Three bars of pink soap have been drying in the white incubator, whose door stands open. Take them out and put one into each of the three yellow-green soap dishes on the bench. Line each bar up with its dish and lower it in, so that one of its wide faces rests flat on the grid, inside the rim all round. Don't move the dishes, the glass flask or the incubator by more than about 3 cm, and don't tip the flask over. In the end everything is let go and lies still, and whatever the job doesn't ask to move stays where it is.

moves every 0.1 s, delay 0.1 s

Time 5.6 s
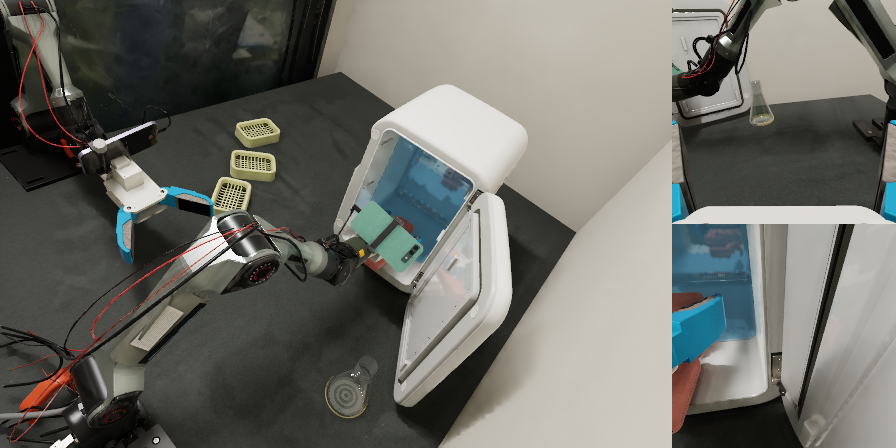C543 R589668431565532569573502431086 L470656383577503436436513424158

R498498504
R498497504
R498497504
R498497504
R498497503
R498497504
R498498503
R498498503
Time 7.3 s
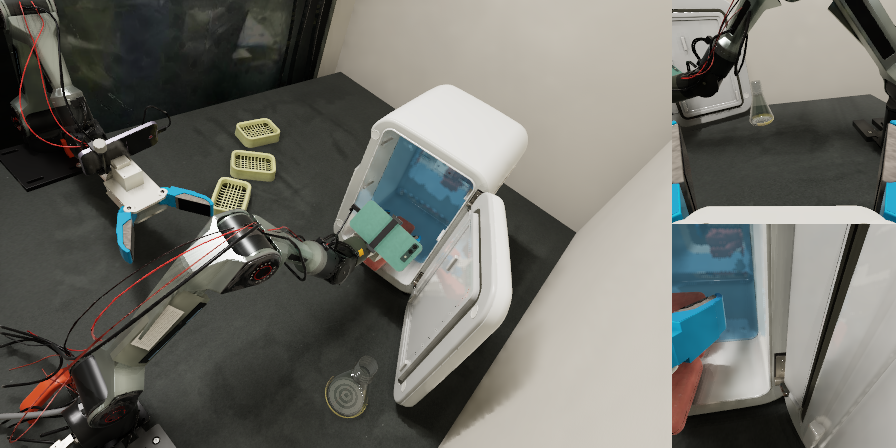C543 R589668431565532569573502431086 L470656383577503436436513424158

R500498501
hold
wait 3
R500499500501499500460 L504503515502497503460
R500499500501499500460 L507505529503494505460
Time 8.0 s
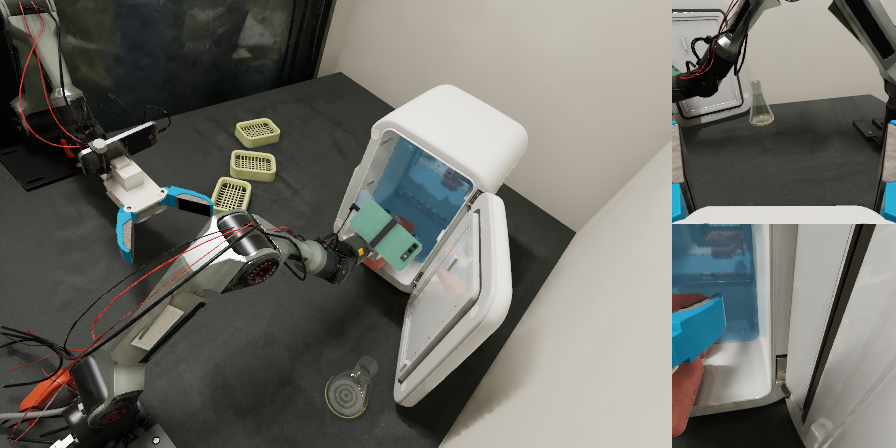C543 R589668432565531570573502431078 L470656384577503436436513424150

R500500500501500500472 L508505530503494505460
R500500499500500500488 L508503533503493506462
R500500499500500500488 L508503537503492506476
R500500499500500500488 L506502532502493505493
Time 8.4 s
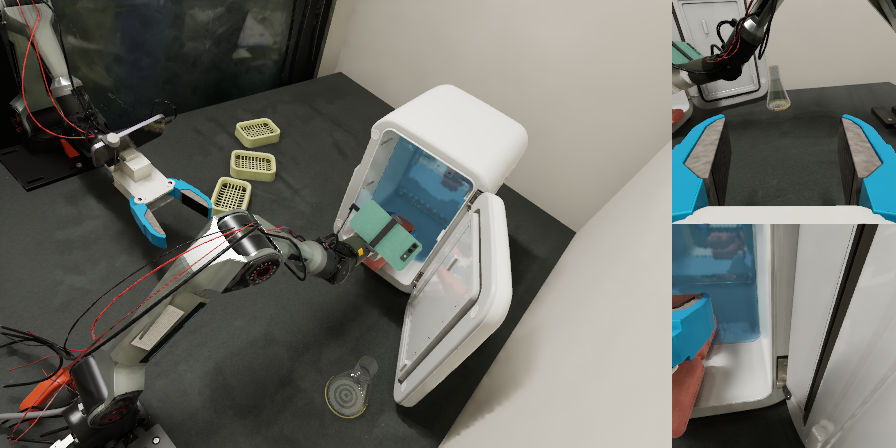C543 R589668432565531570573502432055 L473658394581511442441513420089

R497487496 L507504533502492506500
R495475494 L508504537502491507500
R494472493501500500490 L507503532501493506500
R486474484 L508503532501492506500
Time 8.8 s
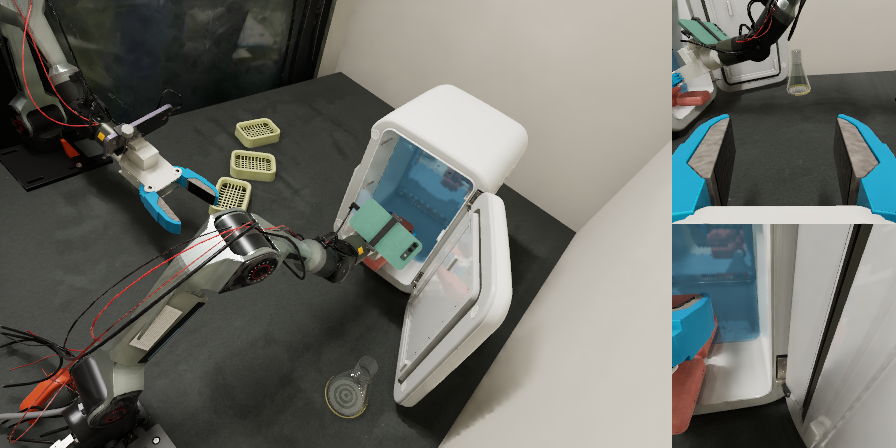C543 R588666431564532569573502432055 L475660406585518450448512416086

R479480475 L507503531501492506500
R474486467 L507503532502492505500
R483487475 L506500523500494503500
R482484476502500497490 L506498524500494503500
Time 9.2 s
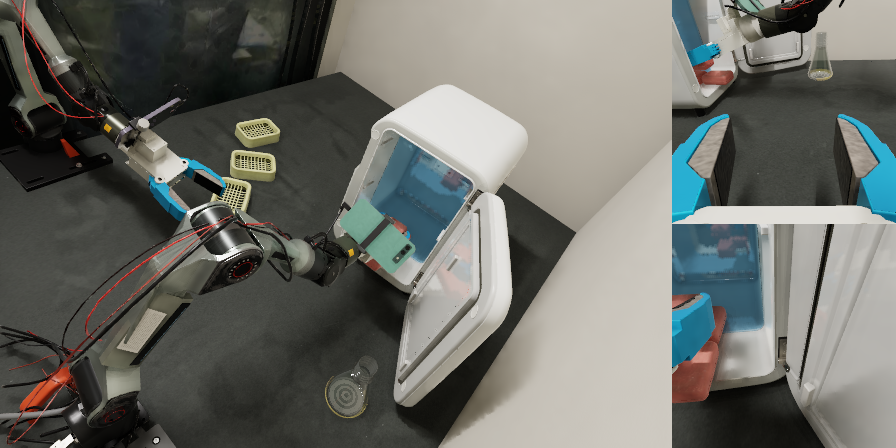C543 R580664424564533569573503432055 L477663416587526458454511412086

R477483475502500496490 L507497527500493504500
R471482471502500496490 L508497532500492505500
R481483479502501497490 L506495522500494503500
R479484482502502497490 L506494522500494503500
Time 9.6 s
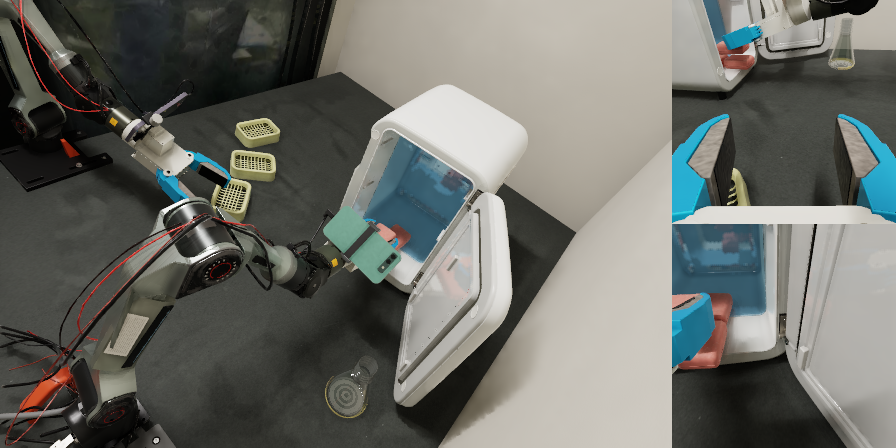C543 R572663416564533570573502432055 L479665425589531466461509408086

R473485481503503497490 L507494525500493503500
R465487480503503498490 L508494531500491504500
R474487487503502498490 L506493523500494502500
R473488492502502497490 L506494524499493503500
